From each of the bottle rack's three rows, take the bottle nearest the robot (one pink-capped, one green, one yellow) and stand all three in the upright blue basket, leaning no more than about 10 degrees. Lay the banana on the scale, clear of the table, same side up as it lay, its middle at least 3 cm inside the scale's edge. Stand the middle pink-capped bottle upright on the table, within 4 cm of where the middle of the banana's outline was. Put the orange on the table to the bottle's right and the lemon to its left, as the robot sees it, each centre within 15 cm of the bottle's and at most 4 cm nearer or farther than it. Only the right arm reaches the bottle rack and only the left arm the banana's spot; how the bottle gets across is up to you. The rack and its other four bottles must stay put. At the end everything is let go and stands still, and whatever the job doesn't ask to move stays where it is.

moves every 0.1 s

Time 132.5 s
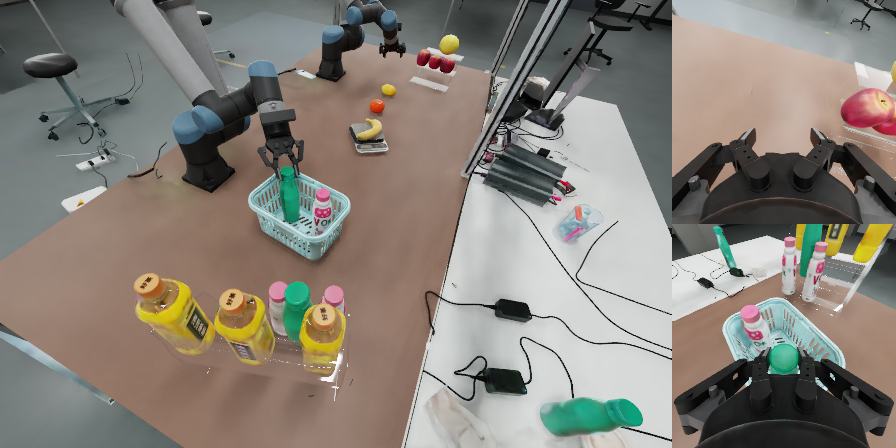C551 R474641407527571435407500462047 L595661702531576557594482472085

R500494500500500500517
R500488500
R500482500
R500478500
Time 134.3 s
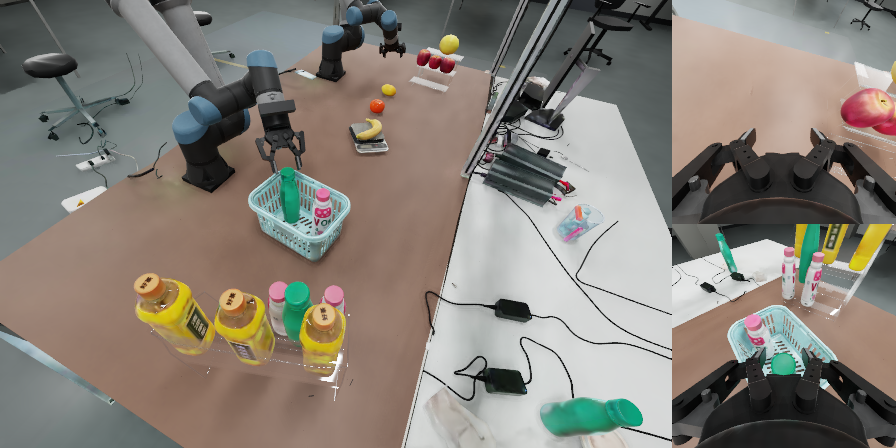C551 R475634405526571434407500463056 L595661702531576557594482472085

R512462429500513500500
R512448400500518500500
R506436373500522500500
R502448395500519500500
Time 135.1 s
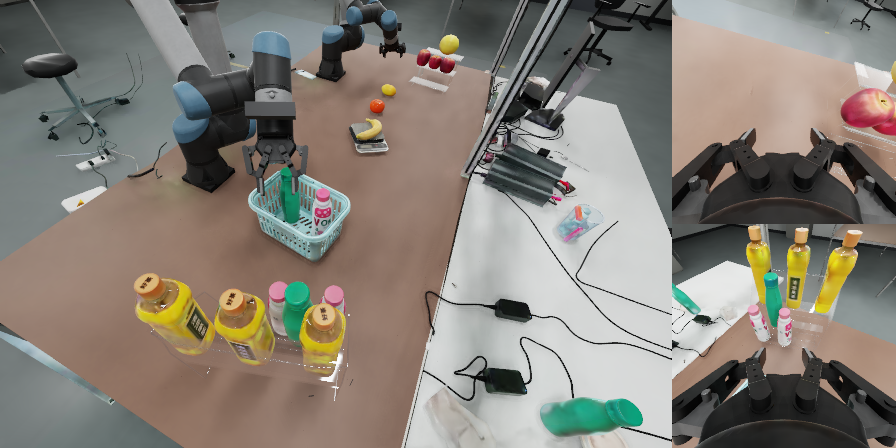C551 R475609355506571429400500493056 L595661702531576557594482472085

R472461409500516501500
R459456396501518501500
R446452387501520501500
R454462408501517500500
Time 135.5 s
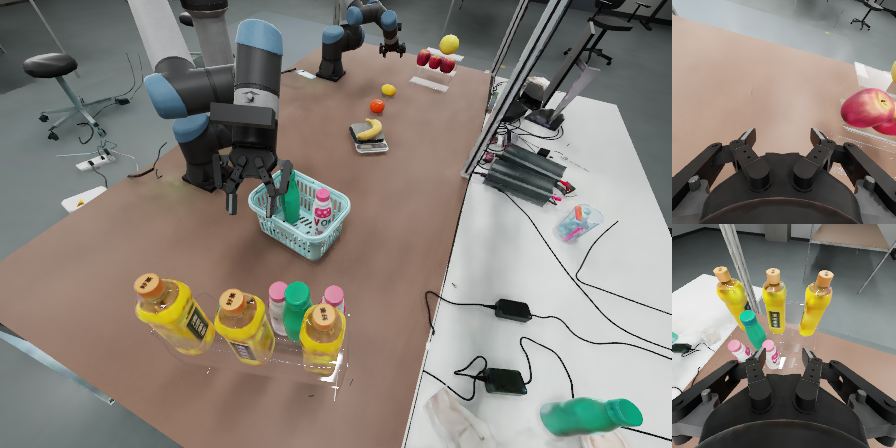C551 R466597330495571429400500508056 L595661702531576557594482472085

R444461405500518500500
R440464411500517500500
R440467419500516500500
R449474435500513500500
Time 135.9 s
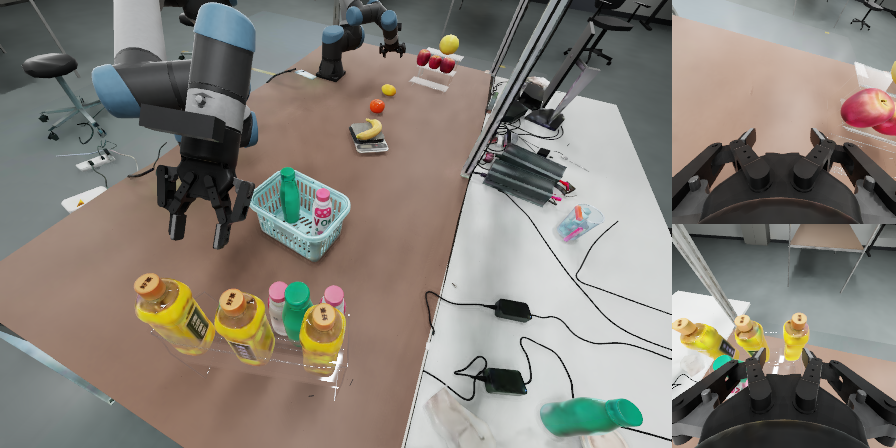C551 R453588309485571431402500521056 L595661702531576557594482472085

R464483456500509500500
R478492473500505500500
R488497486
R494500492
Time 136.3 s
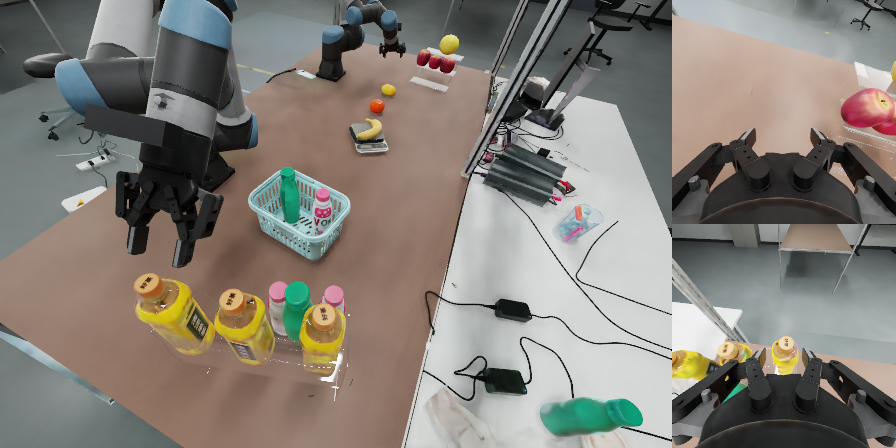C551 R446584301481570431404500527056 L595661702531576557594482472085

R497502496
R499503498
R500503498
R500502499
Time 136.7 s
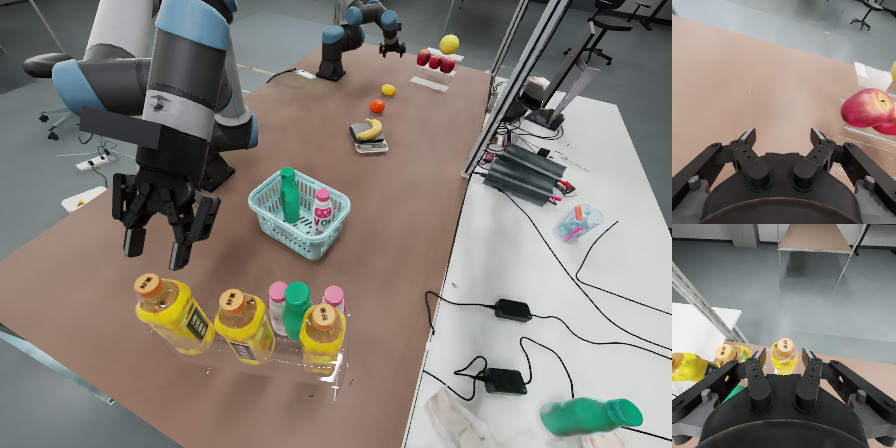C551 R446584300481571432404500527056 L595661702531576557594482472085

hold
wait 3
R499504497
R497508493
R496512489
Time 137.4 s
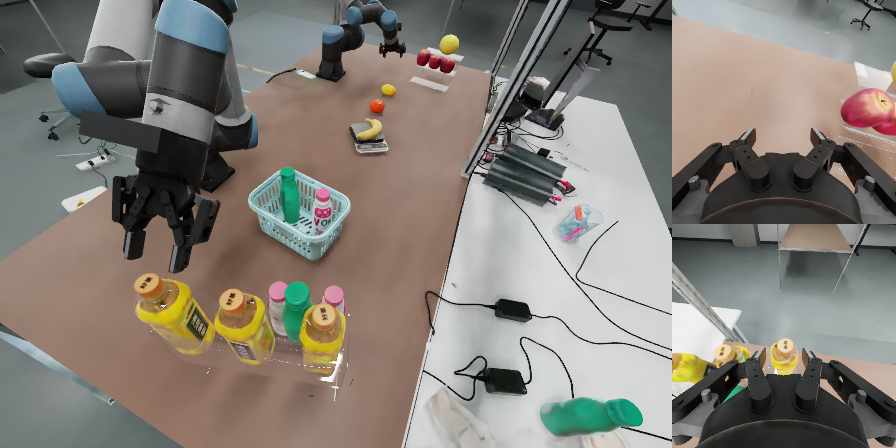C551 R446585299481571432404500527056 L595661702531576557594482472085

R495515486
R495516486
R495516486
R495515488
